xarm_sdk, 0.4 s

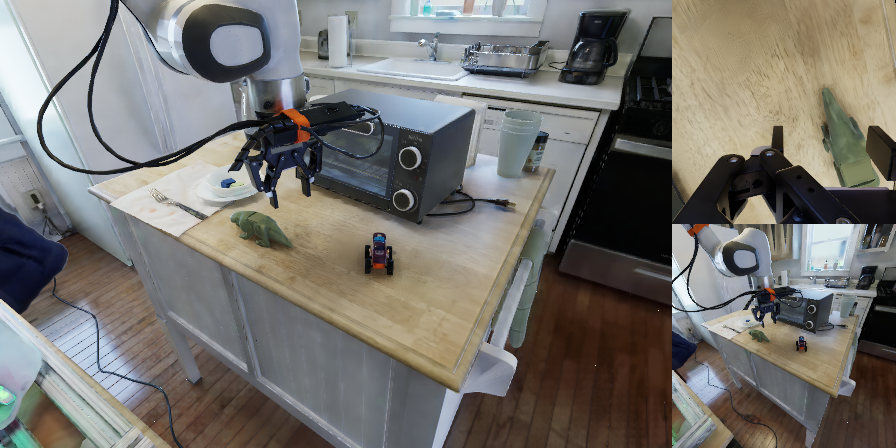R 468 -168 111, 3 0 -100, -92 40 -3, 64. Camera 30 -548 431, 70 45 -55, 53 -85 -2
arm.set_servo_cartesian([467.6, -168.4, 110.7, -178.6, 0.8, -113.5])
arm.set_gripper_position(616)

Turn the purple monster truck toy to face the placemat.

arm.set_servo_cartesian([477.9, -232.8, 108.0, -179.9, 0.2, -129.9])
arm.set_gripper_position(615)
